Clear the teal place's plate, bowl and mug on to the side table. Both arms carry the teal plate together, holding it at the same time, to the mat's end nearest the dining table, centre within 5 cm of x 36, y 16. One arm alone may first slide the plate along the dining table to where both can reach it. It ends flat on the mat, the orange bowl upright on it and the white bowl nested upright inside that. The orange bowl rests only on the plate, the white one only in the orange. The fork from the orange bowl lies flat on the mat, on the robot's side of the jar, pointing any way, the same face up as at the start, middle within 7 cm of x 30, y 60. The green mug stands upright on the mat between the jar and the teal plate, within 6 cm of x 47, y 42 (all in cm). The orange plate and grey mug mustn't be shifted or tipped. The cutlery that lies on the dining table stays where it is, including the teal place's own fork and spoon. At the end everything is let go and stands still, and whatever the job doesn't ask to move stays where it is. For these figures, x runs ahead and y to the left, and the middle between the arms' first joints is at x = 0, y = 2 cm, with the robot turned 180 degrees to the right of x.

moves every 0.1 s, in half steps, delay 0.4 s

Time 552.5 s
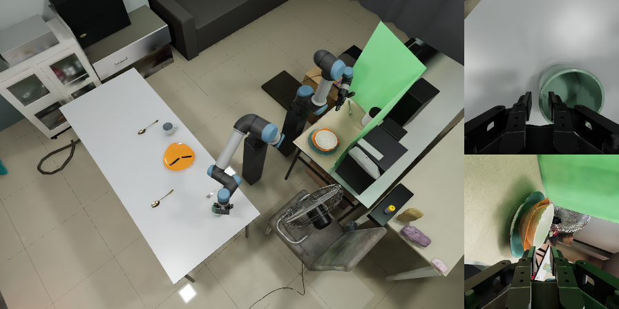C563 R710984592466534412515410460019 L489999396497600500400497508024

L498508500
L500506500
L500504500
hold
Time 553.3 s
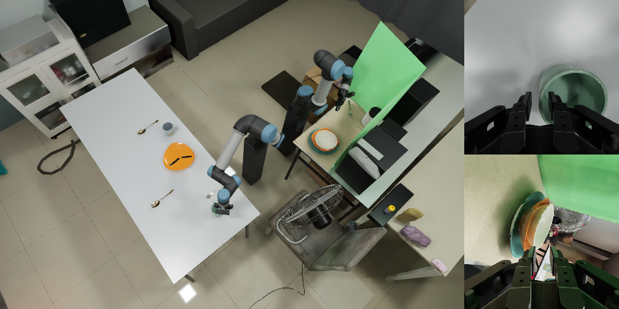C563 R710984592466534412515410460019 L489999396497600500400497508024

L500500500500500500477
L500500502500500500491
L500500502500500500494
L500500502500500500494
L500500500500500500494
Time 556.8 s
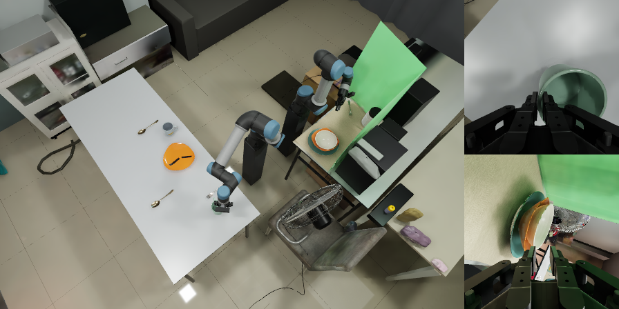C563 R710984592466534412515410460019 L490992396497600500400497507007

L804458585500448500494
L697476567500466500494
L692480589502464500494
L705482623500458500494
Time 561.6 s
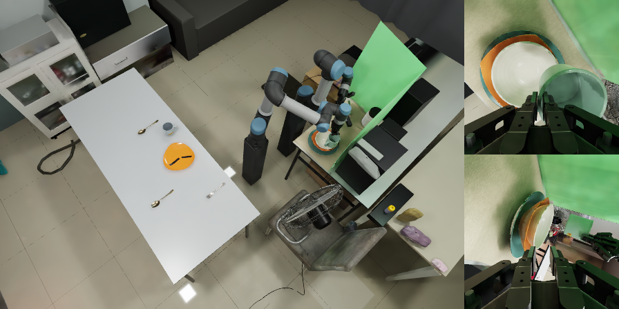C563 R710984592466534412515410460019 L686969528501600497512497401007

L684570630500446502494
L671584646500446502494
L643588649500452502494
L605580629500460500494
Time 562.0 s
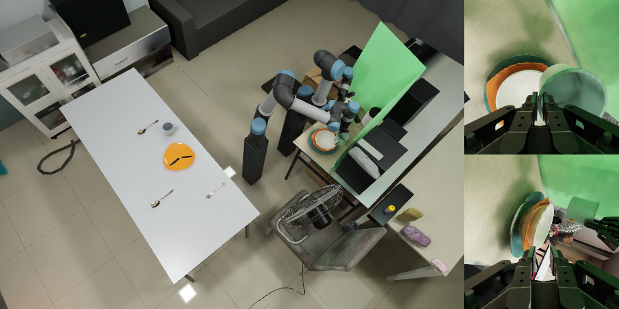C563 R710984592466534412515410460019 L706973537502600497529496405007

L562556588500474500494
L527528543500488500494
L505508513
hold
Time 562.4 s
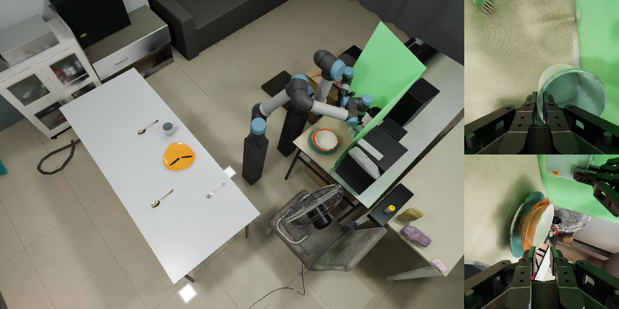C563 R710984592466534412515410460019 L736987562502600497558497419007

hold
hold
L499514502
L498526500
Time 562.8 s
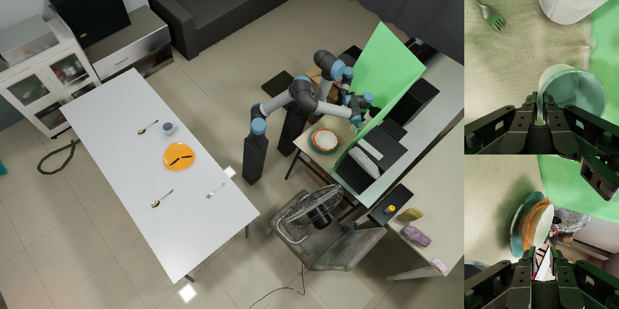C563 R710984592466534412515410460019 L741992570502600498564497424007

L500534500
L498532500
L498532500
L498534500
L498538500
L498540500
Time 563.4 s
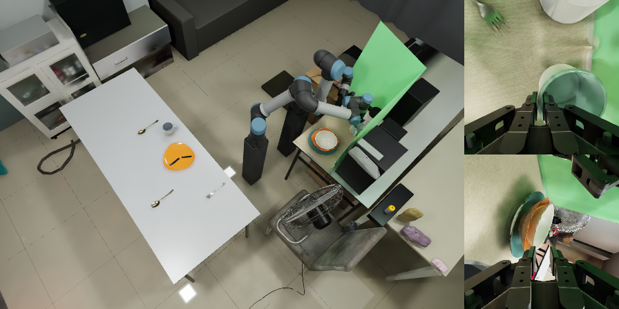C563 R710984592466534412515410460019 L742996570503600498565496424007

L496528501
L498518500
L496512501
L498514500
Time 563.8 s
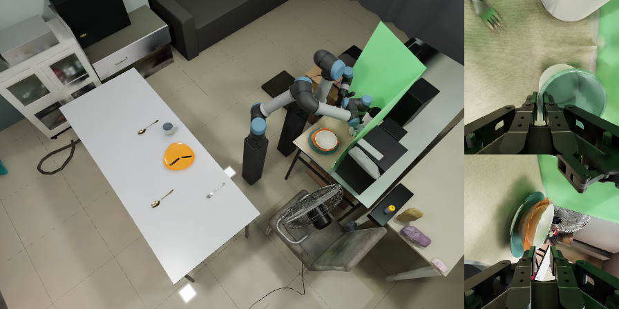C563 R710984592466534412515410460019 L742999570503600498565496424007

L498514500
L498512500500500500520
L498508500500500500520
L498504500500500502520
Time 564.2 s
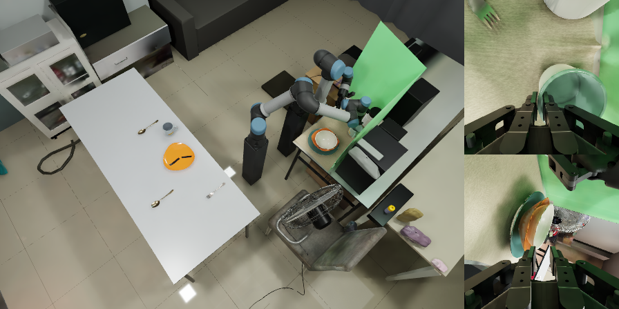C563 R710984592466534412515410460019 L742999570503600498565496424007

L498502500500500502511
hold
hold
hold
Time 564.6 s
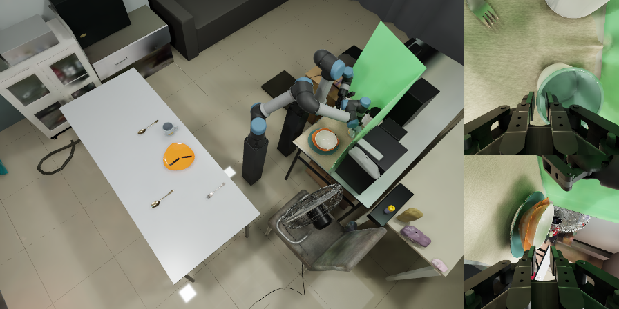C563 R710984592466534412515410460019 L742999570503600498565496424021

hold
hold
hold
hold
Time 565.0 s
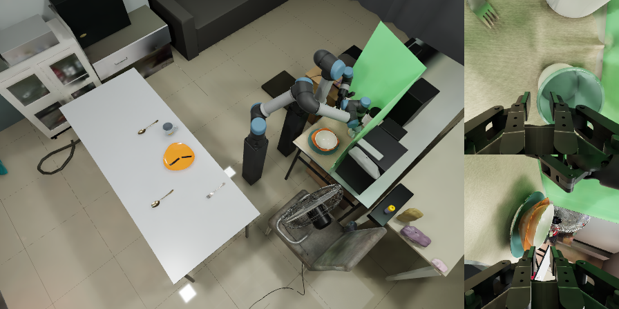C563 R710984592466534412515410460019 L741999570502600498565497424026

L500488500
L500476500
L500476500
L500470500
L502466501
L502456501
L502460501
L502458501500500498540
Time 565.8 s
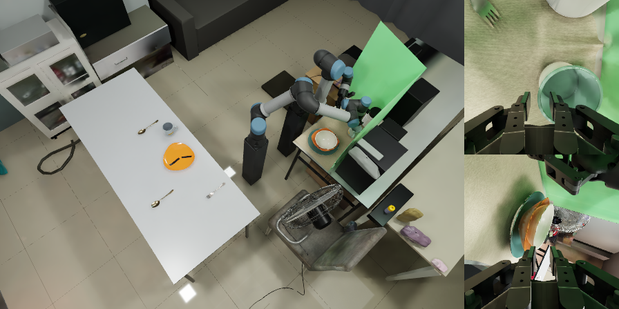C563 R710984592466534412515410460019 L741999570501600498565498424026

L502456501500500498540
L504454499500500498540
L502454500500500498532
L504454499500500498520
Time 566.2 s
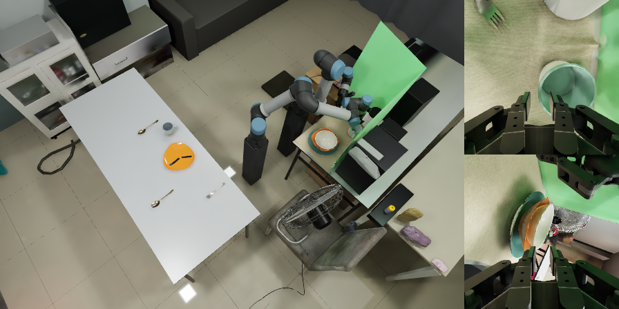C563 R710984592466534412515410460019 L741999570501600498565498424027

L502452500499500496508
L504462499
L502474500
L502486500
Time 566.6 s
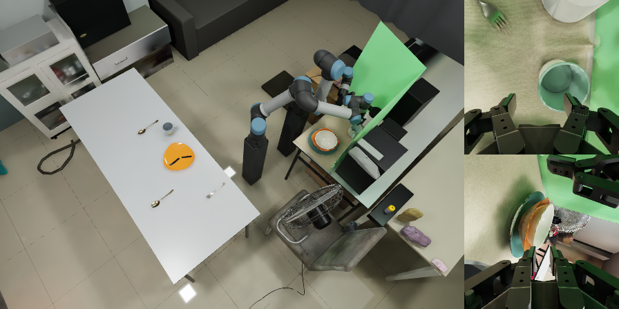C563 R710984592466534412515410460019 L741993570501600498565498424066

L500488500
L500490500
L500492500
hold
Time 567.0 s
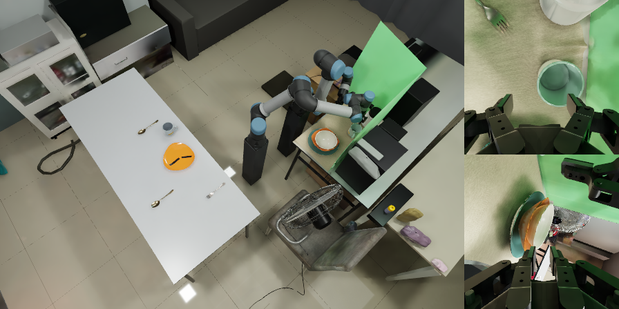C563 R710984592466534412515410460019 L741989570502600497565497424070

hold
hold
hold
hold
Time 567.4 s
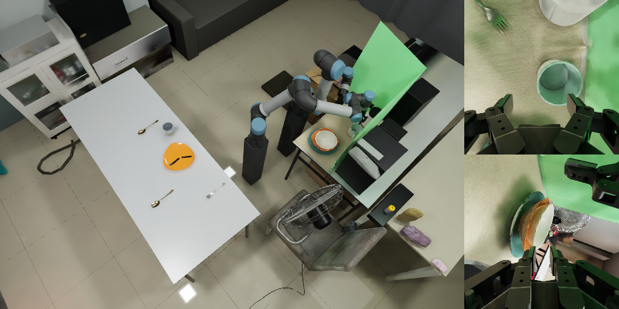C563 R710984592466534412515410460019 L741987570502600497565496424070

hold
hold
hold
hold
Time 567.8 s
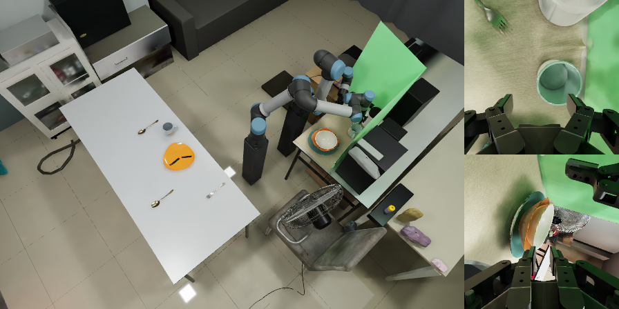C563 R710984592466534412515410460019 L741987570503600497565496424070

hold
hold
hold
hold
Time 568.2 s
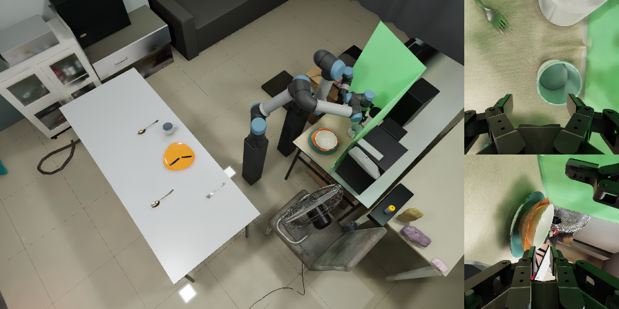C563 R710984592466534412515410460019 L741987570503600497565496424070

hold
hold
hold
hold
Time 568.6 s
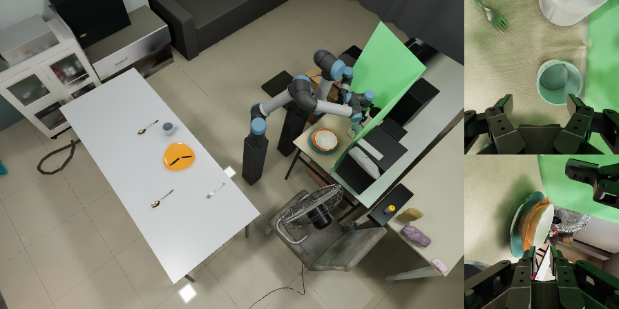C563 R710984592466534412515410460019 L741987570503600497565496424070

done
